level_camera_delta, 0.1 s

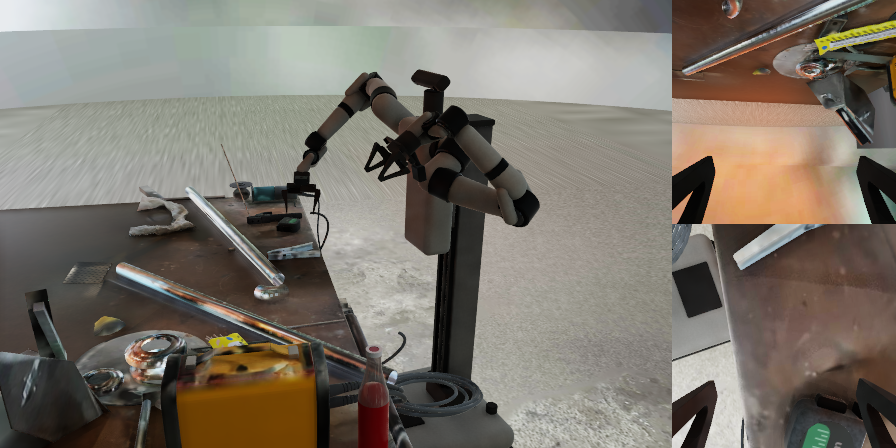R -125 718 2104, -4 89 -45, -100 -6 -3, 89. L 101 436 1581, -74 63 -25, 33 1 -95, 89. Camera 816, 0 34 94, 100 0 0

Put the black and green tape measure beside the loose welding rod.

R487500534488509499500
